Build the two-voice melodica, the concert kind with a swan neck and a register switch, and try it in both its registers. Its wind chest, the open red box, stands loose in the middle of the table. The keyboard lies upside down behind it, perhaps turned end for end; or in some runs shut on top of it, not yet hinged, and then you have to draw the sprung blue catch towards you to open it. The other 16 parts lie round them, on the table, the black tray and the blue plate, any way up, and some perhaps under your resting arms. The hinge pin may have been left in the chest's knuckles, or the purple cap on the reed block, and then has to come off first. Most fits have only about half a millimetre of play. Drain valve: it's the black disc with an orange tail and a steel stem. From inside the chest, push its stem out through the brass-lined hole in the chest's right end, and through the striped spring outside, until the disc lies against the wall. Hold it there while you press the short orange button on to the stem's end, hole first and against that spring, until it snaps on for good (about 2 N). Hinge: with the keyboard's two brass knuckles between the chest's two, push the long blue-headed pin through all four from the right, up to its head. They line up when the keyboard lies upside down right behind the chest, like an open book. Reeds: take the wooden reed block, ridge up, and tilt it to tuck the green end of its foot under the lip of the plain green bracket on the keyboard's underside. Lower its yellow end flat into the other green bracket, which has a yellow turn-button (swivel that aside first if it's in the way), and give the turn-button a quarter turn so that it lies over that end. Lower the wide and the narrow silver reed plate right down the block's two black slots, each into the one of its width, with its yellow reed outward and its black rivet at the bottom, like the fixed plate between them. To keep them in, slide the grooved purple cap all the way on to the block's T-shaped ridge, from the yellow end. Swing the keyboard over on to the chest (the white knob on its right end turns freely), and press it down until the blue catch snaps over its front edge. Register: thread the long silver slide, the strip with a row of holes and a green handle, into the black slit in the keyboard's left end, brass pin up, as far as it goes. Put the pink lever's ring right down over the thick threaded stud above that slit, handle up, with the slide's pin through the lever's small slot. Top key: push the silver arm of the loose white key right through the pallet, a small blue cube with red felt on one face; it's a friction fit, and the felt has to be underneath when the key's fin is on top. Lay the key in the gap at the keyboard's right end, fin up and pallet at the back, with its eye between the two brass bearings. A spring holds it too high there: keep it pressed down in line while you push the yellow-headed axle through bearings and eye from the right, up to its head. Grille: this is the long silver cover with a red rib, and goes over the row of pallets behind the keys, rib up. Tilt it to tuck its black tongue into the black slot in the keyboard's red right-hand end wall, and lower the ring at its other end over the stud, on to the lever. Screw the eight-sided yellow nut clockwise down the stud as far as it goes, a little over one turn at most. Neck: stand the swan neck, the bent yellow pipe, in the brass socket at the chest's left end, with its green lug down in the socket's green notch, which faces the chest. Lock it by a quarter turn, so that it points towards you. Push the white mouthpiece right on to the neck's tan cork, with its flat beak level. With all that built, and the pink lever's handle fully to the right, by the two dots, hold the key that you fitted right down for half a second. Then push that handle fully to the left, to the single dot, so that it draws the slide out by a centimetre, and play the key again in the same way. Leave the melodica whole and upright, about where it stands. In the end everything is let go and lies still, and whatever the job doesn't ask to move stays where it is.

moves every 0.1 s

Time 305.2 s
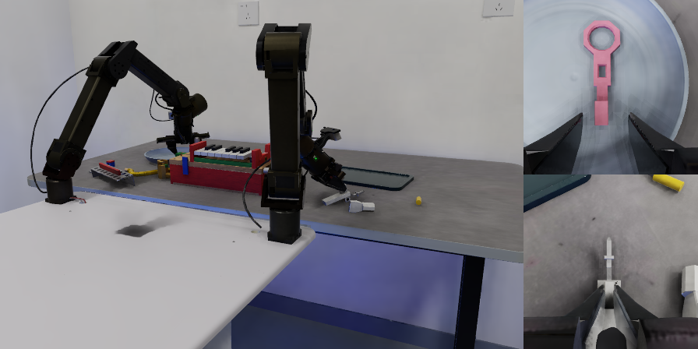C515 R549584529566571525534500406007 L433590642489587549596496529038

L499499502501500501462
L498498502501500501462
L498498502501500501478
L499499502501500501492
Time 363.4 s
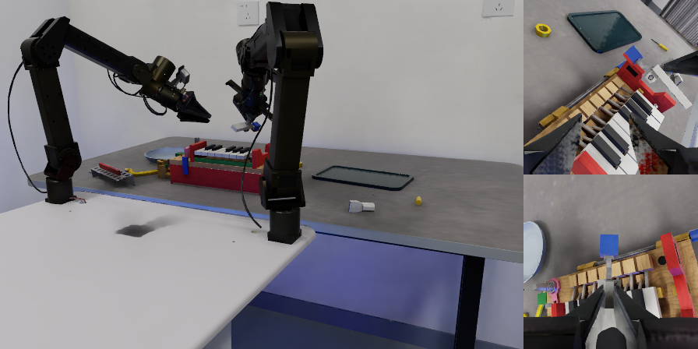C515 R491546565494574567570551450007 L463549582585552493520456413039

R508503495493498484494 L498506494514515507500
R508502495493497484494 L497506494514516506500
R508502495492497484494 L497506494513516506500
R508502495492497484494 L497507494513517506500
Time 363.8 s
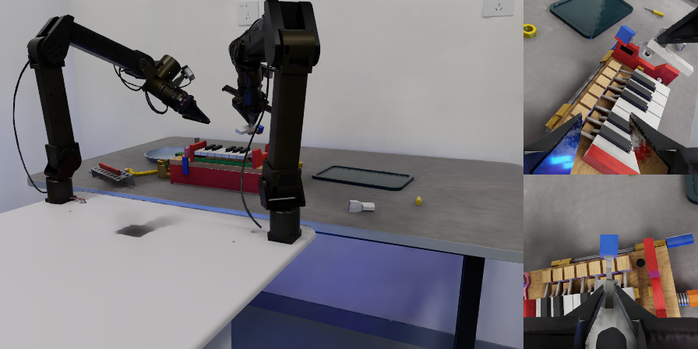C515 R492548563505580559580532450007 L462550580579560487504473404039

R508503495493496484494 L497506494512517505500
R509503495493496484494 L497506494512517504500
R509502495493496484494 L497506494511518504500
R508504495493496485494 L497506494511519504500
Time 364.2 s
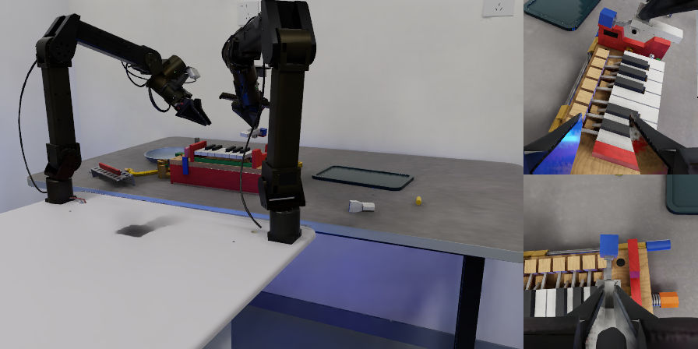C515 R494549561517584552587511453007 L461552579572566479483488402039

R507506496494496487494 L496506494509517503500
R506505498496498491494 L497505495506512502500
R505504500499499495494 L497504496504509502500
R503504501500500497494 L498503496503508502500
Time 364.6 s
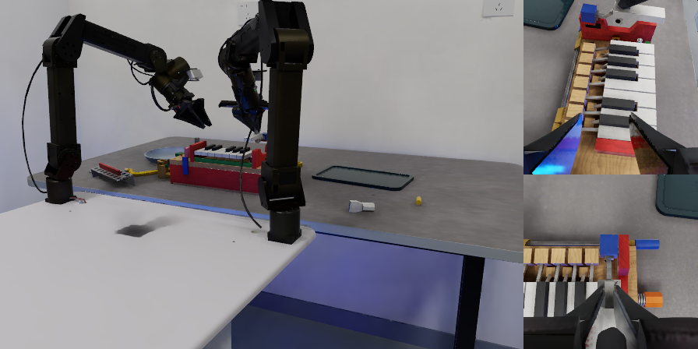C515 R495552560523585547590501456007 L461553578568569475468496405039

R502505502 L498503496503508502500
R502504503 L498503496503508501500
R502504502 L498503497502507501500
R502501503 L498502497501504501500
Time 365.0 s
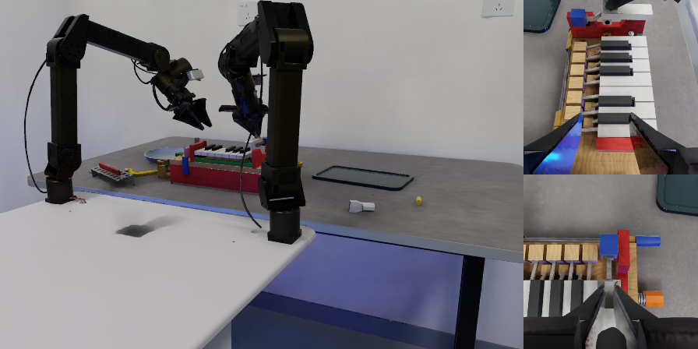C515 R495555560523585547590500456007 L461554577565571472459501409039

R502498503 L498501497
R502497503 L499501498
R502497502 L498501498
R502497502 L498501498
R502497502 L499501499
R502497502 L499501499
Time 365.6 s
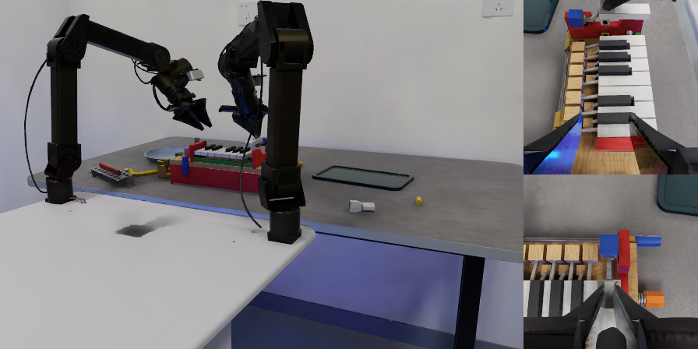C515 R496555560523585547590500456007 L461554577564571472459501409039

R502497502 L498501498
R501498502 L498501498
R501498502 L499501499
L499501499
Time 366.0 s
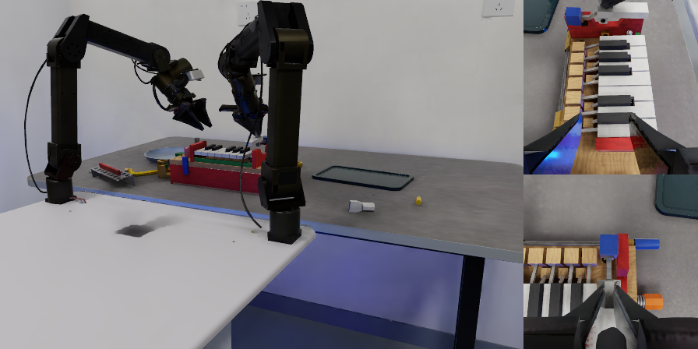C515 R496554561524584548589500455007 L461554577564571472458501409039

L498501498
L498501498
L499501499
R500501500 L499501498
R500502499499499500494 L498501498
R499503498 L498501499
R499502498 L498501499
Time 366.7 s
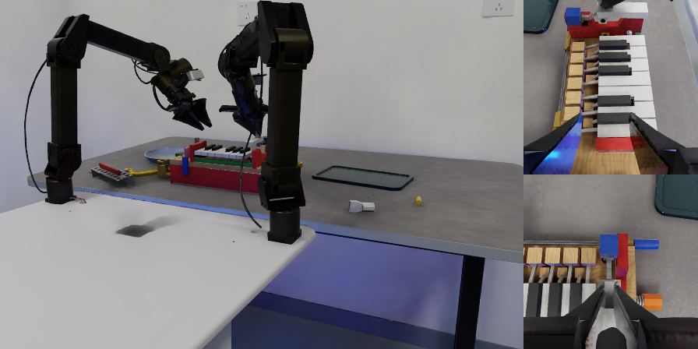C515 R496555560524584548590499456007 L461554577564571472458501409039

L499501498
L499501498
L499501498
L498501499
L498501499
L499501498
L499501498
L499501499
L498501499
L498501499
L499501498
L499501498
L499501499
L498501499
L498502498498500502500
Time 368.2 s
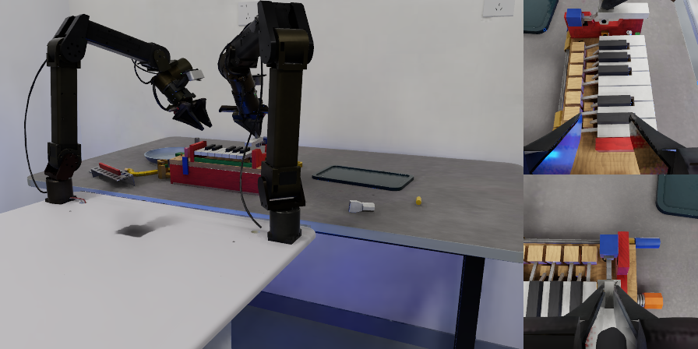C515 R496555560524585548590499456007 L461554577564571471458501409039

L498502498498500502500
L498502498
L498502498
L499501499
L499501499
L498501499
L498501499
L499501498
L499501498
L499501499
L499501499
L499501499
L499501499
L498501499
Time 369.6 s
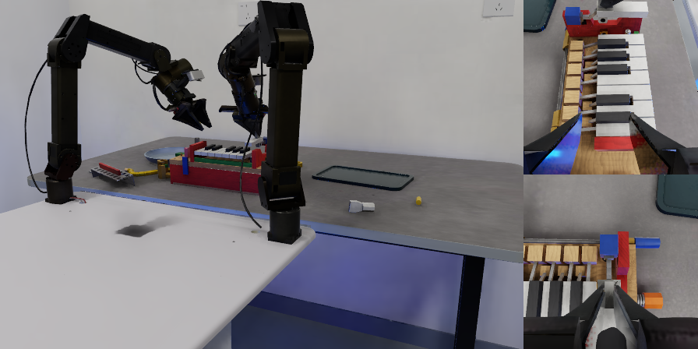C515 R496555560524585548590499456007 L460554577564572471458500409039

L499501499
hold
hold
R499503501
R499505501
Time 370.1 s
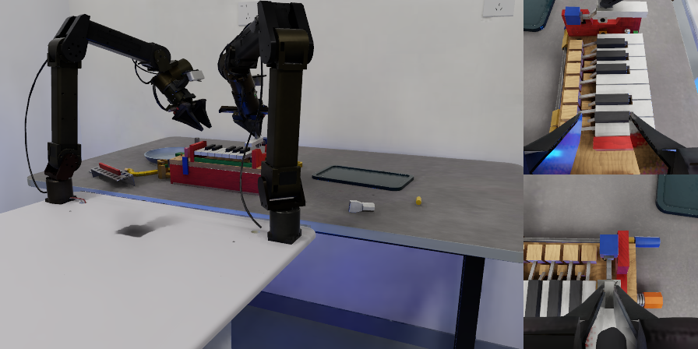C515 R496555560524585547590499456007 L460554576563572471458500409039

R498507502
R498508503
R499508503
R500508503
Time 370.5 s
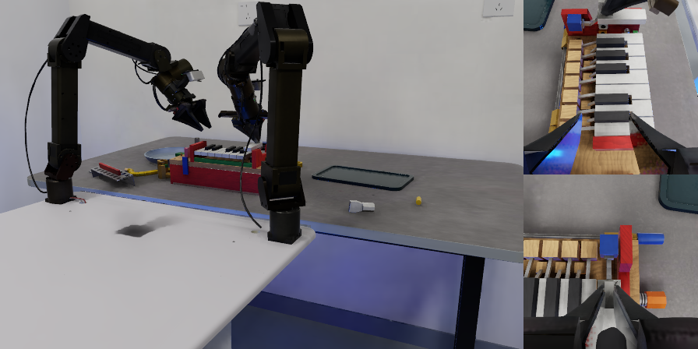C515 R495559560524585547590499457007 L460554576563572471458500409039

R500506502
R500505502
R500506503
R500506503
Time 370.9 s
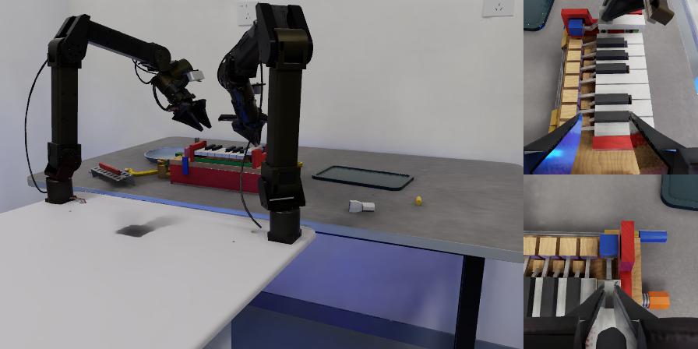C515 R495561560524585547590499457007 L460554576563572471458500409039

R500503502
R500500502
R500500502
R500500502
R500500502
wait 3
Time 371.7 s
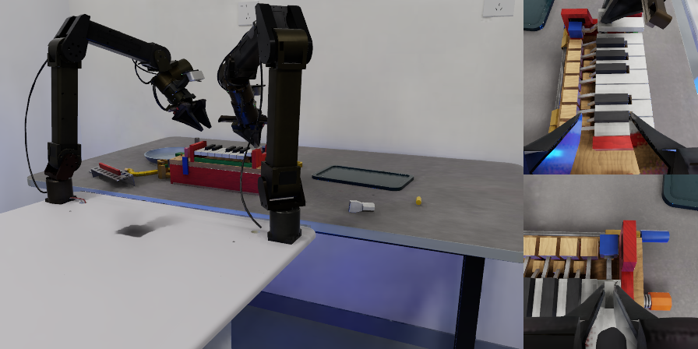C515 R495561560524585548590499457007 L460554576563572471458500409039

hold
hold
R501501500
R502501501
R501502501
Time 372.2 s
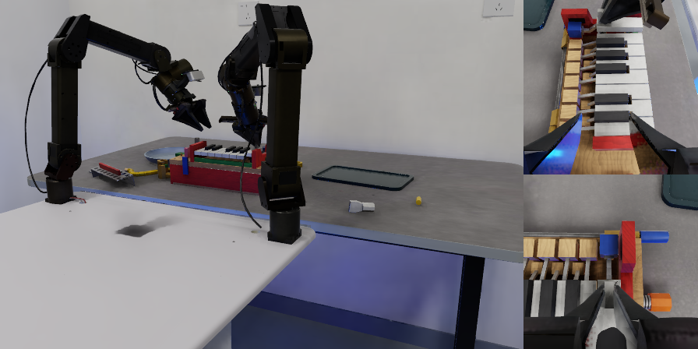C515 R495562561524585548590499456007 L460554576563572471458500409039

R500503500
R500504500
R500504500
R500504500
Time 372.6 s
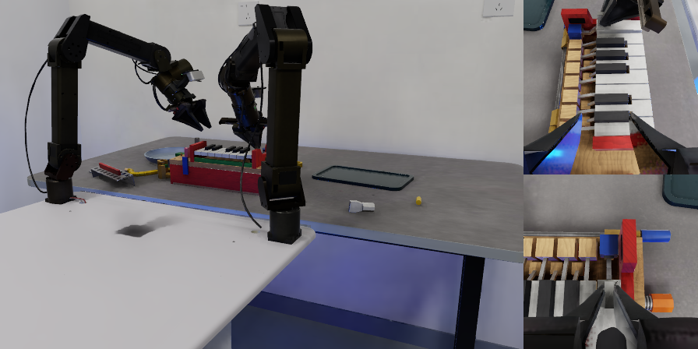C515 R495563561524585548590500456007 L460554576563572471458500409039

R500505500
R500503500
hold
hold
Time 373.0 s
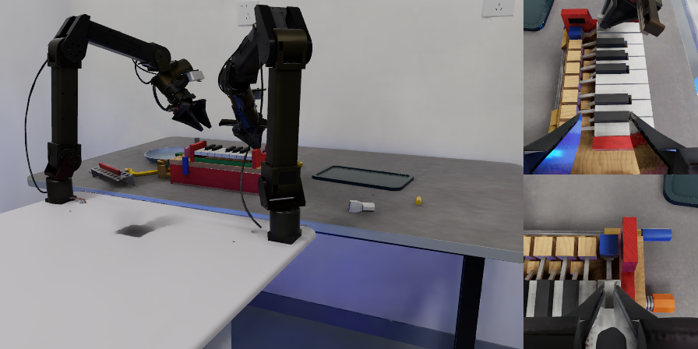C515 R495564561524585548590500456007 L460554576563572470458500409039

hold
R500501499
R500502499
R500502499
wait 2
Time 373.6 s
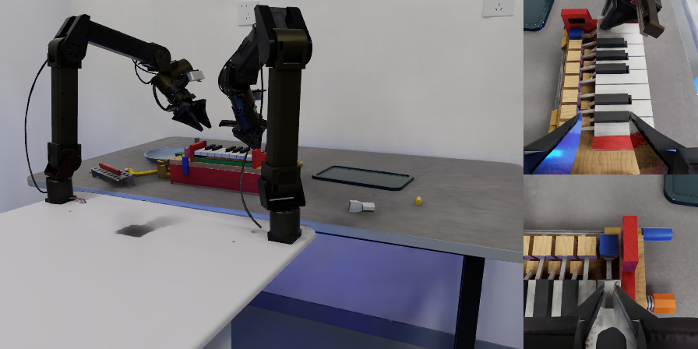C515 R495564561524585548590500456007 L460554576563572470458500409039

hold
R500500499500500499514
R500500499500500499514
R500500499500500499510
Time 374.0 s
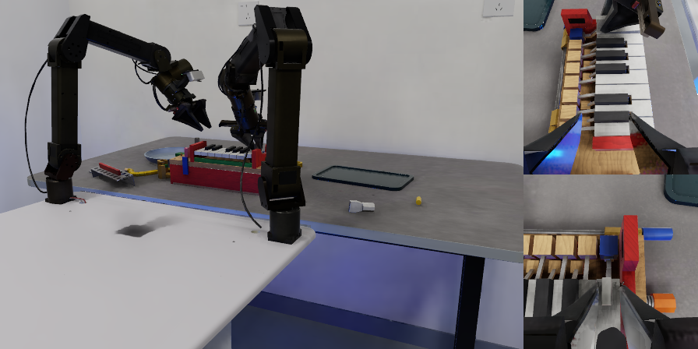C515 R495565561524584548590499456019 L460554576563572470458500409039

hold
hold
hold
hold
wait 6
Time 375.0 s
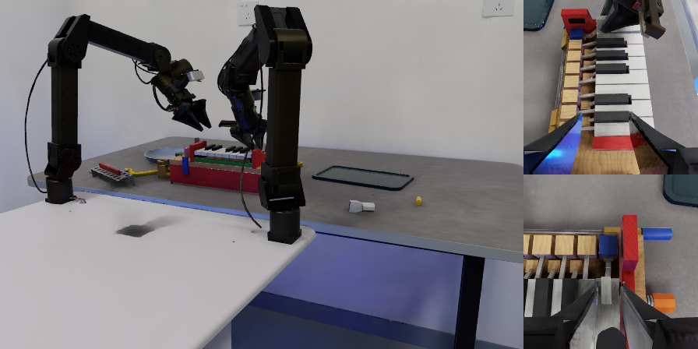C515 R495565561524584548590499456019 L460554576563572470458500409039

R499489497 L503500498
R498477494 L505500497
R503473491499500500500 L509500497
R509477488497500500500 L510500498
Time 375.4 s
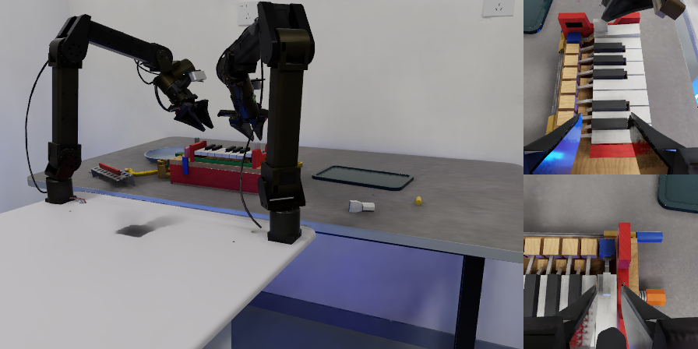C515 R495556558524585548590499456019 L462554575563571469457499409039

R521492485494499501500 L510500498500499500500
R529504483492498502500 L509501499
R532509483492497502500 L509501499
R530509484493496503519 L509501499
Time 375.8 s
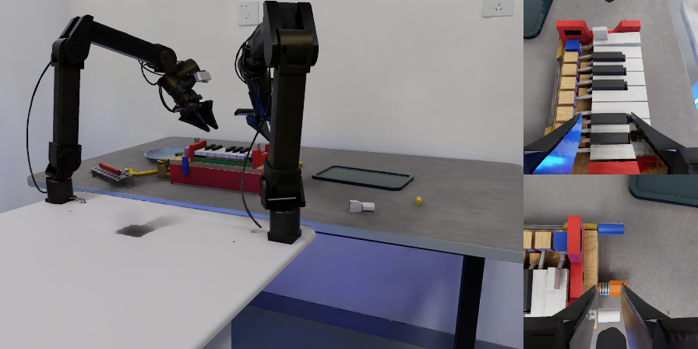C515 R508557552523589540589496455023 L466555573563571469458497409039

R529509485495495503519 L510500499
R529509486495495503510 L510500500
R519505492497495503500 L507500501
R519505492499495504500 L507501500
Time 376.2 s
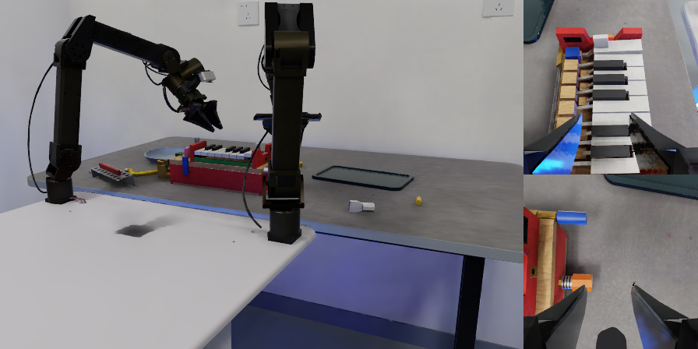C515 R519560546519592534591497458037 L469555572563571469458497409039

R525506489499495504500 L509501499
R530507488499495504500 L511501499
R519504494500495503500 L508500501501499501500
R519504494501495503500 L508500501
